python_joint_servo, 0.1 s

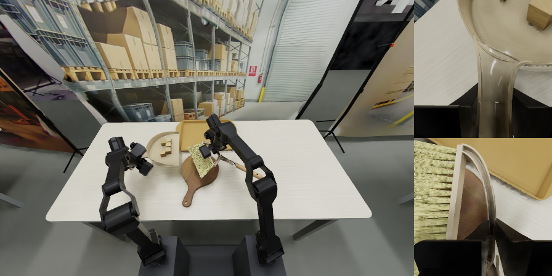R joints 25 118 112 -64 4 -5, 435 -34 157, 34 9 -94, 47 -88 9, 4. L joints 27 95 70 -33 17 57, 395 365 132, 59 -2 -81, -47 -82 -32, 19. Camera -99 7 836, 68 1 -74, 0 -100 -2
right.servo_j([0.436, 2.056, 1.959, -1.123, 0.062, -0.088])
right.gripper.move(0.004)
left.servo_j([0.468, 1.663, 1.230, -0.568, 0.289, 0.990])
left.gripper.move(0.019)

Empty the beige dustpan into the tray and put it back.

right.gripper.move(0.000)
left.servo_j([0.444, 1.732, 1.376, -0.640, 0.284, 0.985])
left.gripper.move(0.000)
